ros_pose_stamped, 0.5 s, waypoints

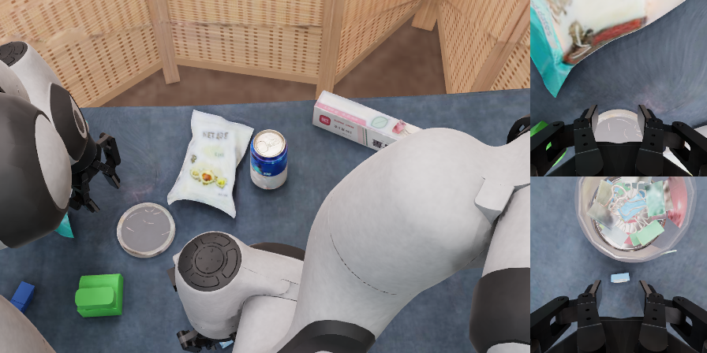R 183 101 53, 0 0 -100, 40 -91 0, 42. L 431 311 63, -12 -17 -98, 81 -59 1, 46. Camera -51 50 1017, 47 -2 -88, -4 -100 0
right_pose: {position: {x: 0.1829, y: 0.1013, z: 0.0528}, orientation: {x: -0.978, y: -0.207, z: 0.001, w: 0.001}}
right_gripper: {position: 0.0417}
left_pose: {position: {x: 0.4314, y: 0.3109, z: 0.0633}, orientation: {x: 0.887, y: 0.449, z: -0.092, w: 0.051}}
left_gripper: {position: 0.0458}

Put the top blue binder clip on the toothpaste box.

right_pose: {position: {x: 0.1867, y: 0.1032, z: 0.0274}, orientation: {x: -0.974, y: -0.228, z: 0.002, w: -0.003}}
right_gripper: {position: 0.0422}
left_pose: {position: {x: 0.4313, y: 0.3110, z: 0.0633}, orientation: {x: 0.887, y: 0.449, z: -0.091, w: 0.051}}
